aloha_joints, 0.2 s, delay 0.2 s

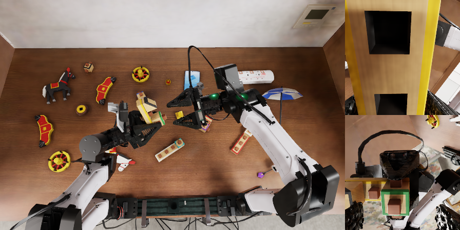R joints 19 87 72 -40 -73 68, 263 11 287, -15 96 -24, -49 -28 -82, 62. L joints -8 68 17 74 61 -51, 242 65 287, 32 -93 19, -84 -18 51, 53. Camera 14 29 860, 39 -2 -92, -2 -100 1
[-0.143, 1.195, 0.302, 1.298, 1.068, -0.895, 0.57, 0.325, 1.513, 1.261, -0.705, -1.271, 1.190, 0.66]

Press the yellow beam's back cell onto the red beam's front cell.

[-0.143, 1.195, 0.301, 1.298, 1.068, -0.895, 0.13, 0.327, 1.484, 1.268, -0.710, -1.291, 1.167, 0.66]
